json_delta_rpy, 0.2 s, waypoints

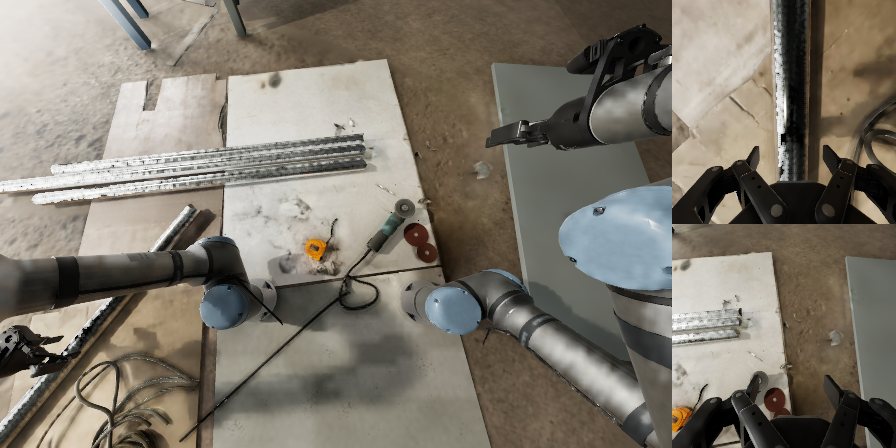R 370 -370 429, 45 -1 -89, -1 -100 1, 88. L -152 901 68, 0 0 -100, -51 -86 0, 88. Camera 80 2 782, 27 1 -96, 1 -100 -1

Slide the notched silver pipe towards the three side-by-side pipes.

{"left": {"position": {"x": 1.0, "y": -1.0, "z": -13.3}, "rotation": {"roll": -0.1, "pitch": -0.1, "yaw": 0.0}}}
